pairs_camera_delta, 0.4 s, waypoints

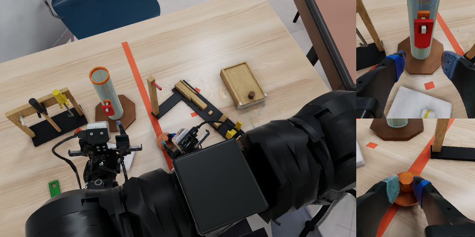R -33 57 824, -71 -42 57, 66 -68 32, 16. L -174 14 754, -9 -72 69, 100 -8 5, 42. Camera 798, 0 -42 -91

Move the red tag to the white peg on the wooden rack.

R: position x=+0 y=+0 z=+0 rotation rx=-0.1 ry=+0.0 rz=+0.1 grip=-16 | L: position x=-4 y=-29 z=+29 rotation rx=-0.5 ry=+0.1 rz=-0.5 grip=+1
